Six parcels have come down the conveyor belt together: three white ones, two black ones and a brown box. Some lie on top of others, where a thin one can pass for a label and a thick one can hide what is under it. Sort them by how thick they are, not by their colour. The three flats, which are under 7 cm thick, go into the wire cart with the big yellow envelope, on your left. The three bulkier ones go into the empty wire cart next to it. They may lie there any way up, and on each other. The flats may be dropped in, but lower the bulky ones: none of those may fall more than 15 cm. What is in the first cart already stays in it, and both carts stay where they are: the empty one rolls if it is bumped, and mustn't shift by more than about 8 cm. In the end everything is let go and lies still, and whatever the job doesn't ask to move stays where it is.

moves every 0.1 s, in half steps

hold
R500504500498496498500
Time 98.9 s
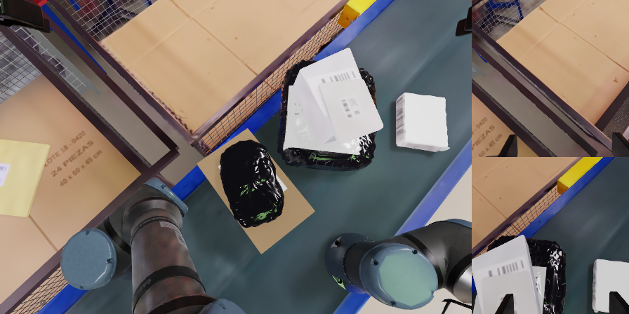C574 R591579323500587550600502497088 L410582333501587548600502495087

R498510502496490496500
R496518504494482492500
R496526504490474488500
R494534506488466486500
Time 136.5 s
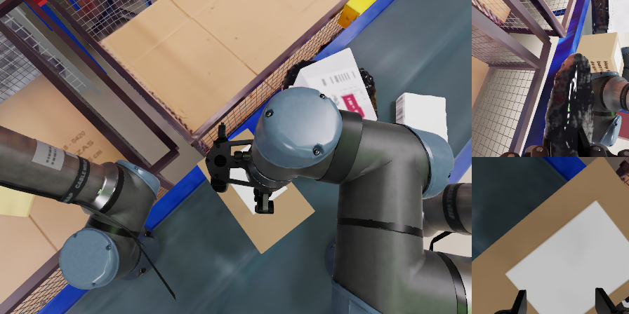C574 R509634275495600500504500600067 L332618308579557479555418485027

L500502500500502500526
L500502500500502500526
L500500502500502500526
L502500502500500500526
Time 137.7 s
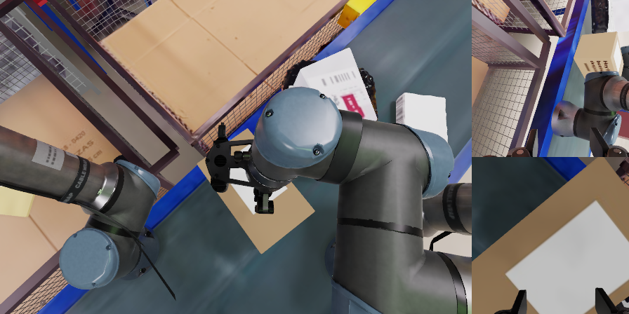C574 R509634275495600500504500600067 L332618308579557478555418485052

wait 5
R502498504
R504496512500498498500
R510494524498496498500
R516492540496496498500
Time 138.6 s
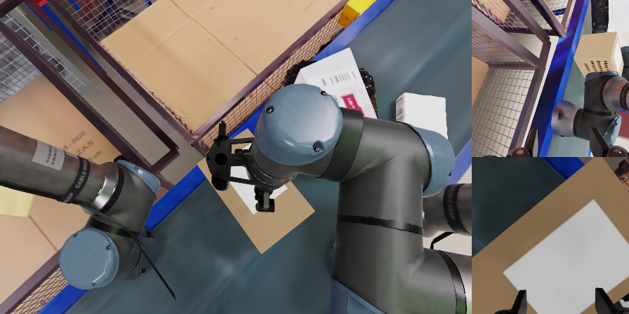C574 R509633276495600500504500600067 L332618308579557478555418485052

R524488558494494500500
R534486574492492500500
R544484592490492502500
R556482606490490504500
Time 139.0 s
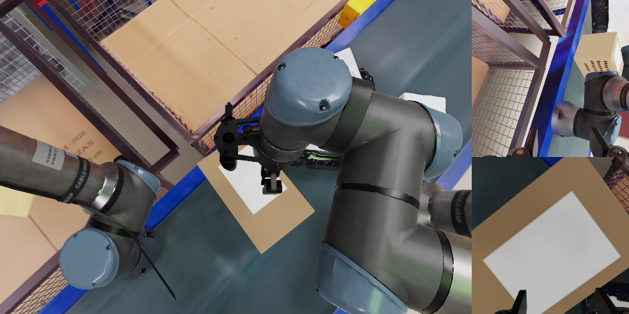C574 R513632284495600497501503600067 L332618308579557478555418485052

R570480618488490506500
R584480628488488508500
R598480634488488510500
R611480640490488514500
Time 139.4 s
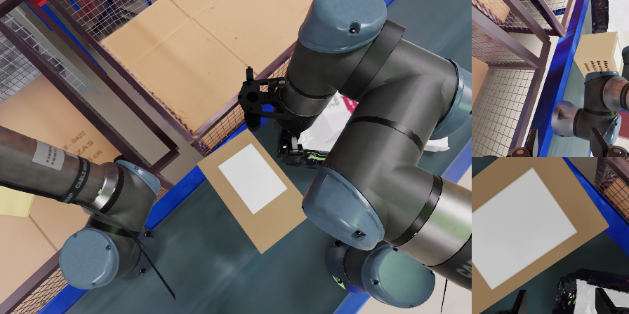C574 R522630299493599491496508600067 L332618308579557478555418485052

R627482642492488516500
R643482641494488520500
R658484637496488522500
R670484629498488524500
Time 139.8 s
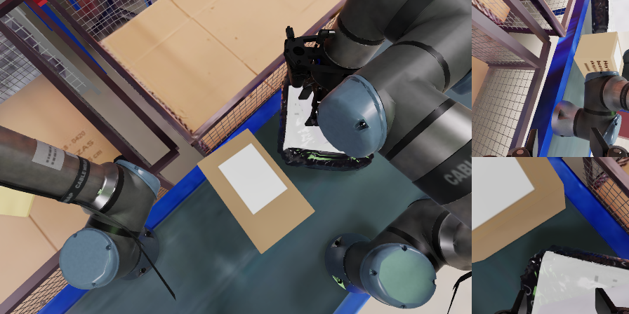C574 R538628316486598488490511599067 L332618308579557478555418485052

R678486619502488524500
R684488607504490524500
R684490595506492524500
R680492581508492522500
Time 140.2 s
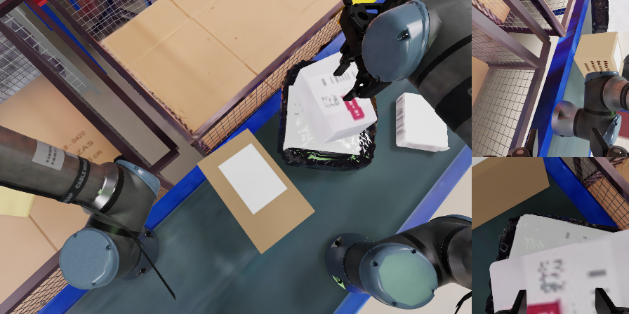C574 R559626330477596488485509598067 L332618308579557478555418485052

R672494565510494520500
R658496553512494518500
R638496539510496514500
R614498528510496512500
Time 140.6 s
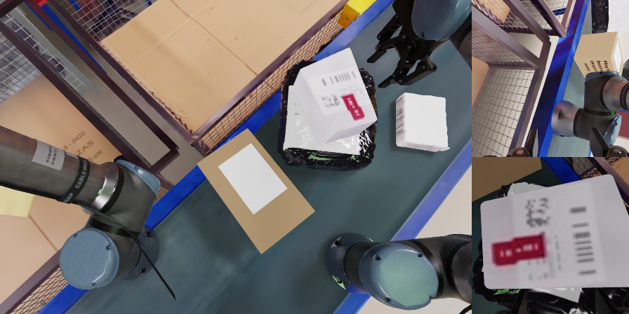C574 R578626336469595491482503598067 L332618308579557478555418485052

R584498518506498508500
R554498512504498506500
R532498506
R516500504
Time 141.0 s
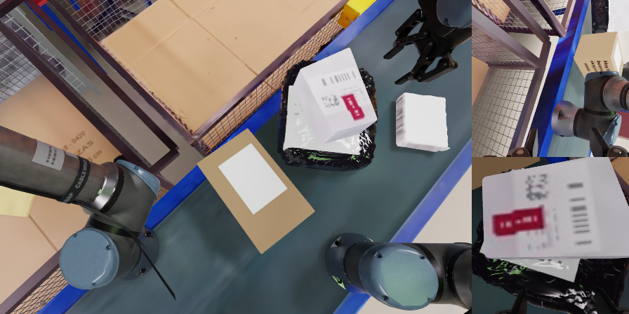C574 R586625338467594493481501598067 L332618308579557478555418485052

R508500502
hold
hold
hold
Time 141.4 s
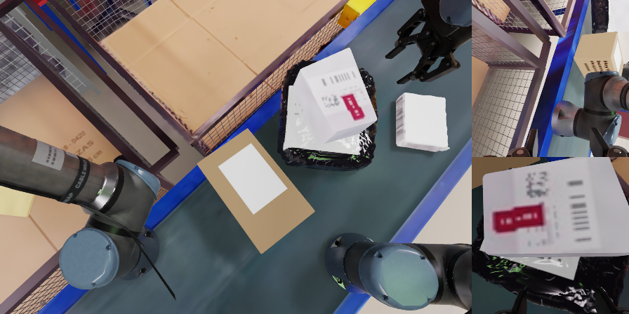C574 R587626338466594493481500598067 L332618308579557478555418485052

hold
L504502506500502502500
L514506522500504506500
L530512548500510510500
L556518580502516516500
L582524612502522524500
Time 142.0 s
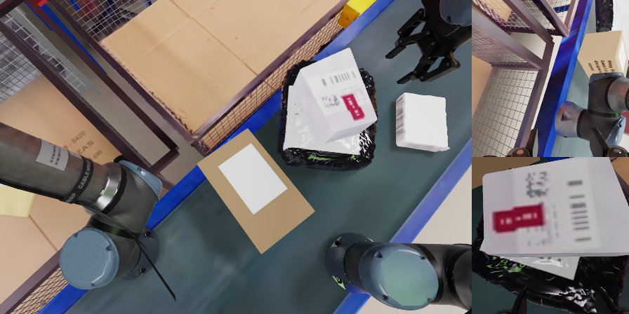C574 R587625338466594493481500598067 L334619311577559476557419484052

L613532642504528530500
L645536667508532536500
L681540685512538540500
L651532647510530532500
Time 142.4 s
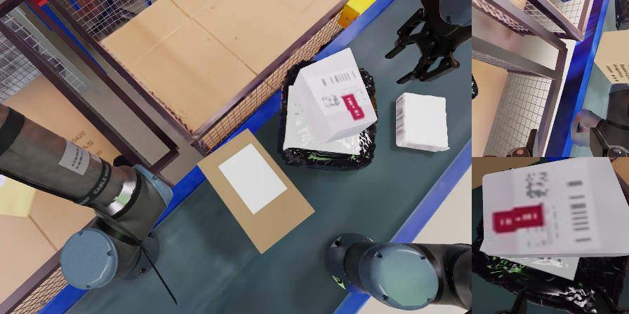C574 R587625338466594493481500598067 L350624332564570468565429473052

L679532651514534532500
L713532653520536534500
L678524621516530526500
L720524627522534530500
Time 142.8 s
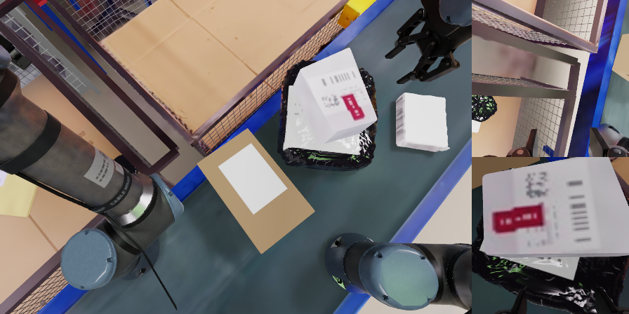C574 R587626338466594493481500598067 L372628349549580465569440460052

L760524623528538530500
L716518595524530524500
L762516591530536524500
L696510561524526516500
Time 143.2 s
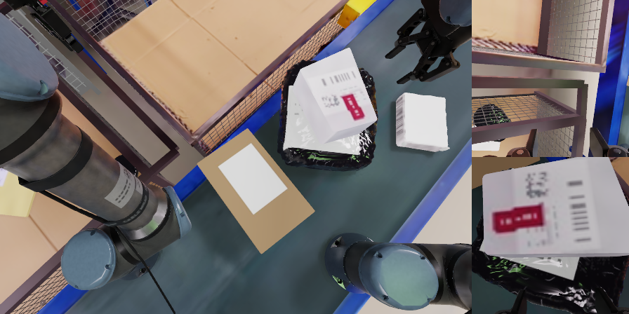C574 R587625338466594493481500598067 L400631362535588468568452444052

L746510555530532516500
L794506541536538516500
L746504529532532512500
L790500509536536510500
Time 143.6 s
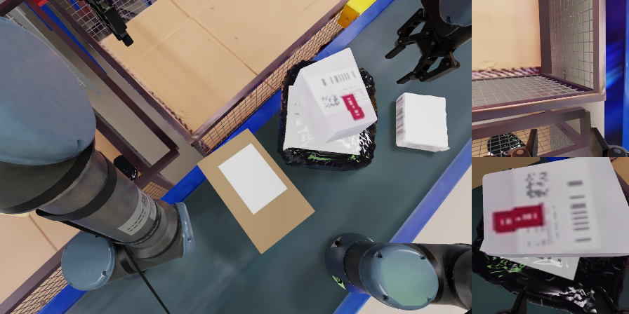C574 R587626338466594493481500598067 L430632369525594475562465430052

L716500499528526506500
L756496477532530502500
L790492451538536500500
L738492453530530498500
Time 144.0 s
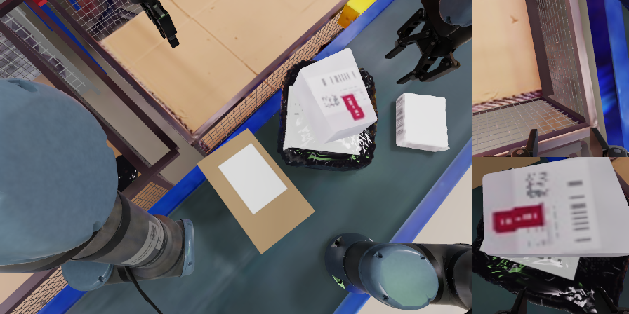C574 R587626338466594493481500598067 L460632367520597485553476419052

L766488427534534494500
L692488439524524494500
L716484413528528492500
L730480387530530488500
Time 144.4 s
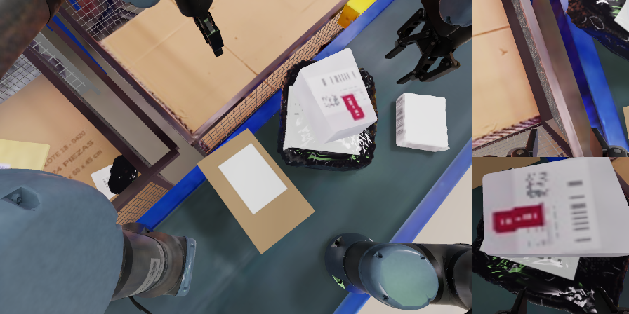C574 R587626338466594493481500598067 L487630359521598494542486410052

L686484403524526490500
L696482383524528488500
L688480371522528486500
L683478361522528484500
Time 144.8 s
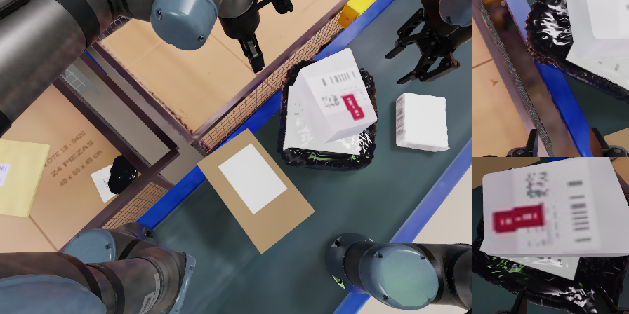C574 R587626338466594493481500598067 L511628346525597502531493405052

L667478361520526484500
L636480374516522484500
L600484402512516488500
L564490434508512492500
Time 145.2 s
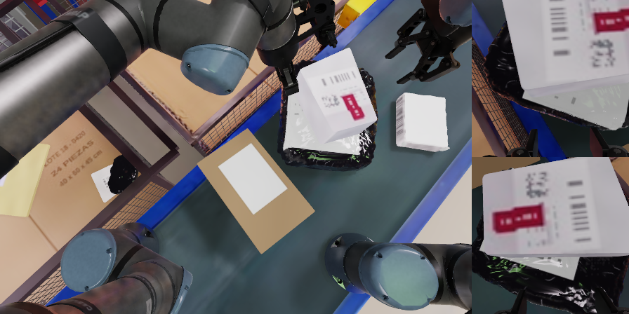C574 R587625338466594493481500598067 L529626332532595506521499402052

L536494460504506496500
L518496478
L508498488
L504498494
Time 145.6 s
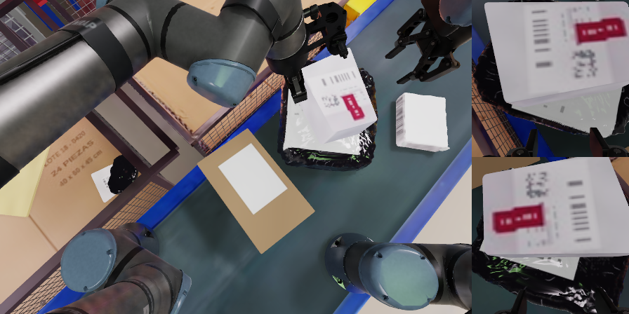C574 R587625338466594493481500598067 L532626328533594506519500402052

L502498496
hold
hold
hold
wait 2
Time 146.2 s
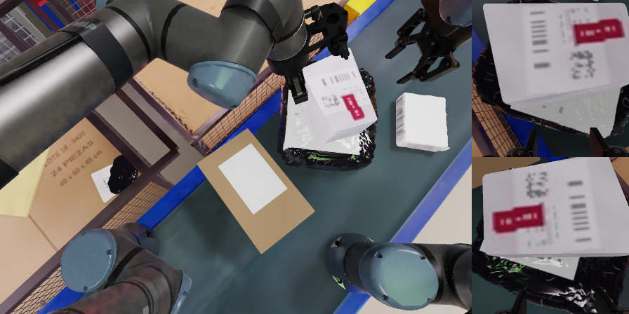C574 R587625338466594493481500598067 L532625328533594506519500402052

R500512500500500500482 L500512502500500500463
R500524500500500500482 L500524502500500500463
R500536500500500500482 L500536502500502500463
R500544500 L500546502
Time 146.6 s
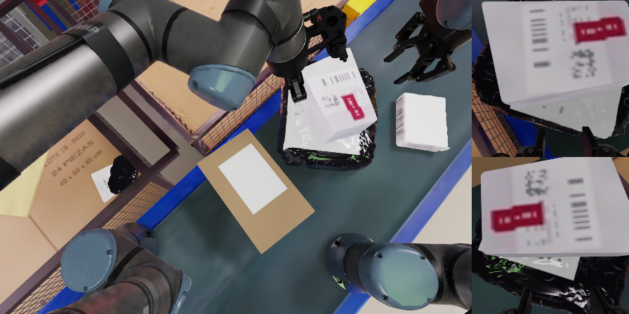C574 R587627338466594493481500598058 L532627328533594507519500402038

R500548500500502500490 L500550502500502500477
R502550498 L500552502500502500493
R502552498 L500552502
R502552498 L500552502
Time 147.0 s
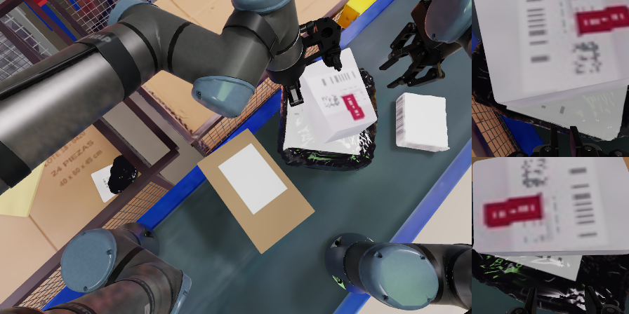C574 R587632338466594494481500598049 L532632328533594506518500402015

R502542498 L500542500
R498540498500500500493 L504540502500500500487
R494538498500500500493 L508538502500500500487
R492536498500500500493 L510536502500500500487
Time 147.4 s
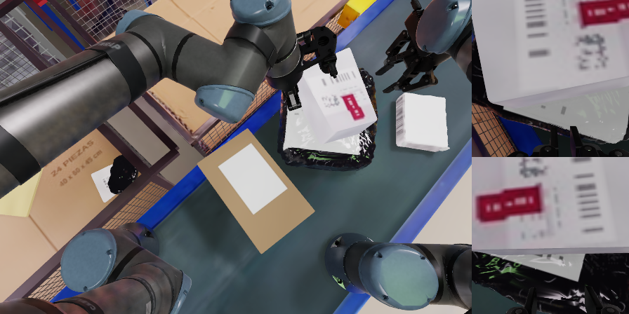C574 R587638338466594494482500598047 L533638328533594507518500402010

R490534498 L512536502
R484526498500500500495 L516528502500500500495
R480520496 L518520504
R476512496 L520512504
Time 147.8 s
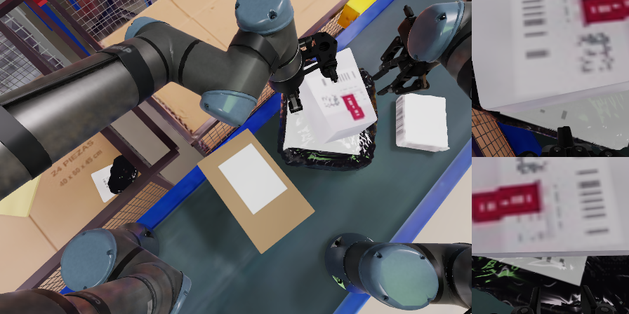C574 R586641338466594494482500598041 L534641328533594507518500402001

R476508496 L522508504
R476504496 L522504506
R478502496 L522502506
R480502496 L520502504
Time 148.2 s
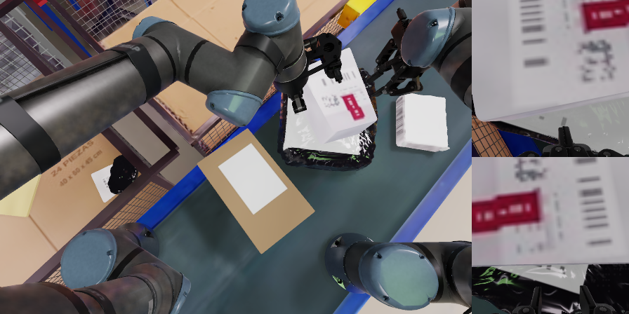C574 R583642337466594494482500598040 L537642328533594507518500402000

R482502496 L518500504
R484502498 L516500504
R486502498 L514500504
R486500498 L514500504
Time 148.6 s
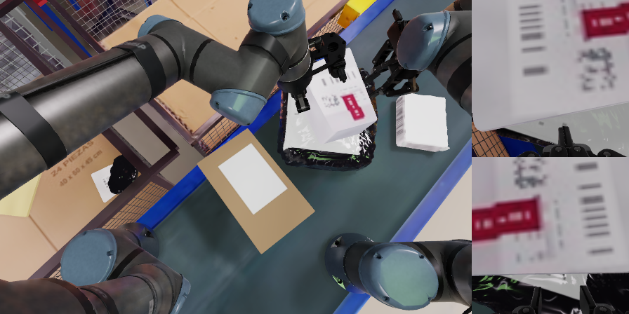C574 R581642337466594494482500598040 L539642329533594507518500402000

R488500498 L512500504
R488500498 L512500504
R490500498 L510502504
R490500498 L510502504
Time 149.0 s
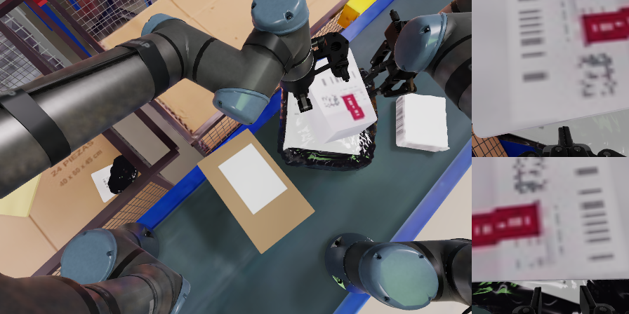C574 R580642337466594494482500598040 L540642329533594507518500402000

R490500498 L510502504
R490500498 L510500504
R490500498 L510500504
R490500498 L510500504
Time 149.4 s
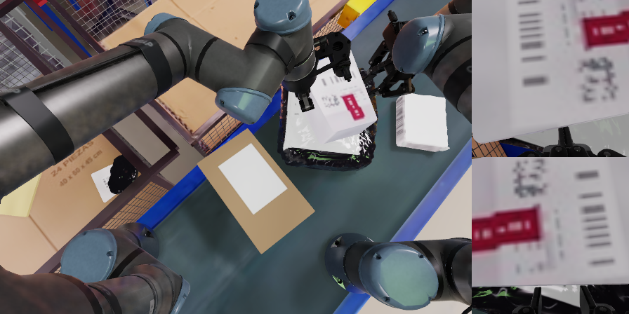C574 R579642336466594494482500598040 L541642329533594507518500402000

R490500498 L510500504
R490502498 L510500502
R492502498 L510500502
R492502498 L508500502
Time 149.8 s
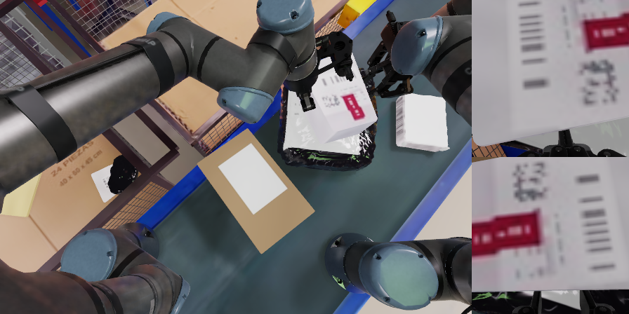C574 R578642336466594494482500598040 L541642329533594507519501402000

R494500500 L506500502
R494500500 L506500502
R496500500 L506500500
R496500500 L504500500
L504500500
L504500500
L504500500
L504500500
L504500500
L504500500
L504500500
L504500500
R494498498 L508496500
R490496498 L510494502
R490484498 L510482500
R490472498 L510470502
R490460498 L510458502
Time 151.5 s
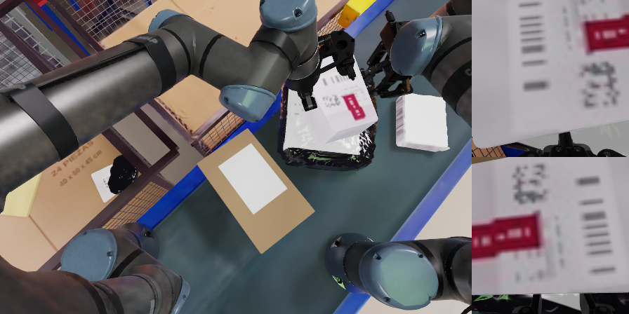C574 R578641336467594494482500598040 L542641329532594506519500402000

R490452500 L508450502
R490448500 L508444502
R490446500 L508444500
R490446500 L508442500
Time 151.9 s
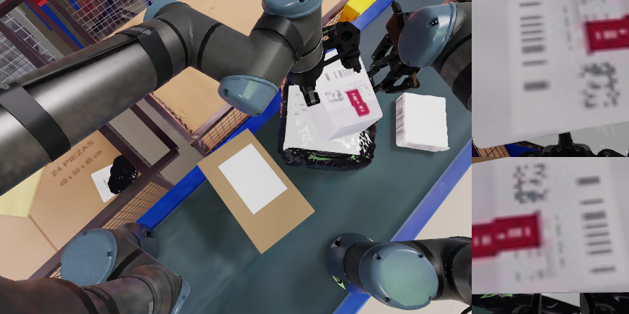C574 R578636336467594494482500598040 L542636329532594506519500402000

R490448500 L508444500
R490460500 L508456500
R490472500 L508468502
R490482502 L508478502
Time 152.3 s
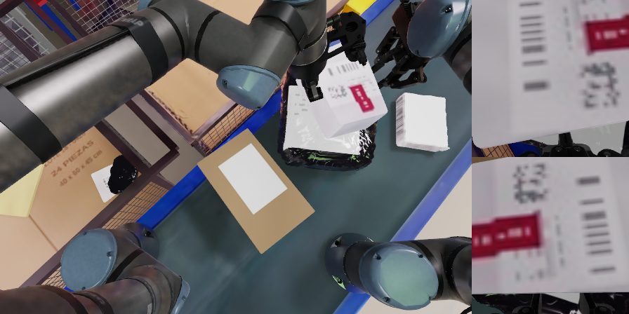C574 R578631336467594494482500598040 L542631329532594506519500402000

R490488502 L510486502
R490492502 L510488502
R490494500 L510490500
R490494500 L508492500
R490496500 L508492500
R490496500 L508492500
R490496500 L508492500
R490496500 L508492500
R490496500 L508492500
R492496500 L508492500
R492496500 L510492500
R492496500 L508492500
R486498510 L502494510500502496500
R480498518500502500500 L496496520
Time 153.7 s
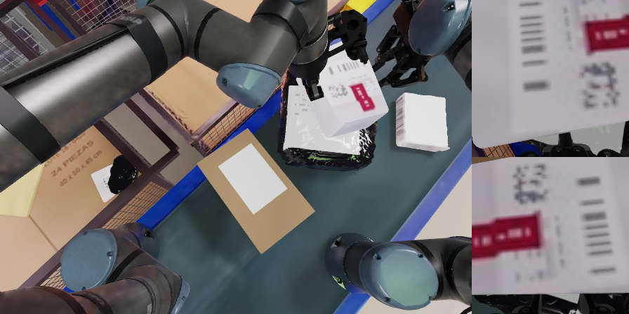C574 R578631336467594494482500598040 L542630329532594506519500402000

R474500526 L490498530498504494500
R468502534498504500500 L486502538498506494500
R468504536 L486502542498506494500
R466504538498504500500 L484504544498506494500
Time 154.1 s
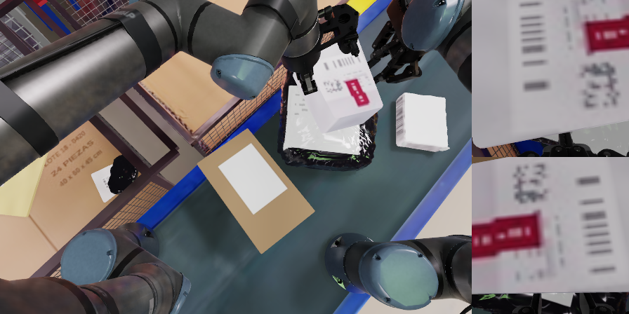C574 R576631339468594494484501599040 L539631333533594505517499402000

R464504538 L484502544498506494500
R464504538498504498500 L484504544498506494500
R468502530 L488502534500504496500
R468502530 L488502534500504496500
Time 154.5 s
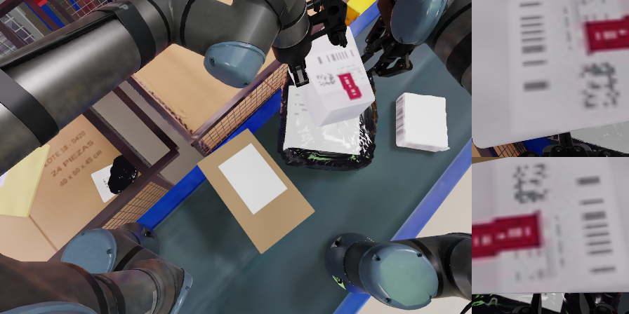C574 R573632344469595494486502599040 L536632338535594504515498401000

R468502532498502500500 L488502536500506494500
R468502534498502500500 L486502538500506494500
R466504536498504500500 L484502542498506494500
R464504538 L484502542498506494500
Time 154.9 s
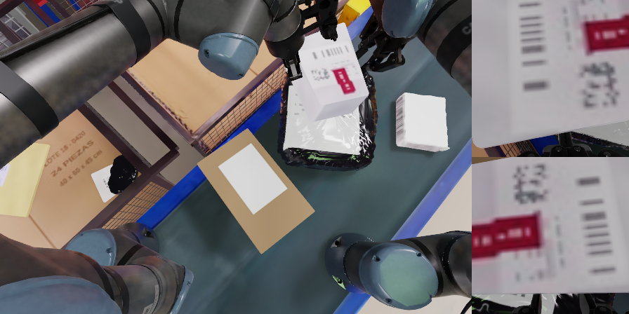C574 R570632347469595493487503599040 L534633342536593503514498401000

R464504538498504500500 L484502544498506494500
R464504538 L484502544498506494500
R464504538498504500500 L484502544498506494500
R468502530 L488502534500504494500
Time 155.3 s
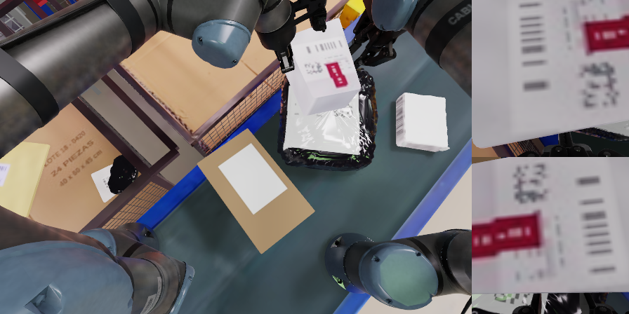C574 R567633352470595493489504599040 L531634348537593501512497401000

R468502530 L488502534500504494500
R468502532500504500500 L488502536500504494500
R466502534 L486502538498506494500
R464504536498504498500 L486502542498506494500
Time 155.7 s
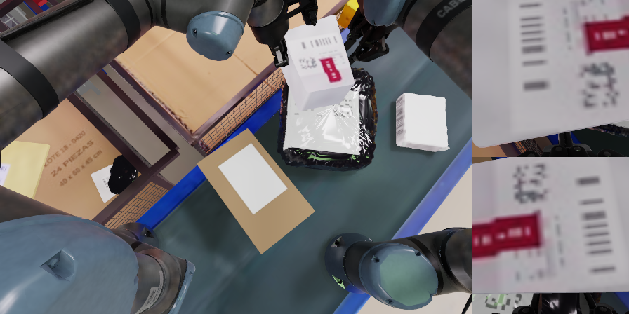C574 R565633355470595493491504599040 L529634351538592501511496401000

R464504538 L484504542498506494500
R462504538 L484504542498506494500
R462504538498504498500 L484504542498506494500
R462504538 L484504542498506494500
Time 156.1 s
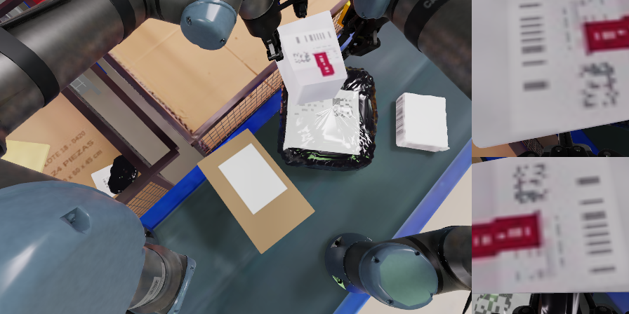C574 R562634359472596493493505600040 L525636357539592499508495400000

R468502530 L490502534500504496500
R468502532 L490502534500504496500
R466504532500502500500 L488502536500504496500
R464504534498504500500 L486502538498506494500
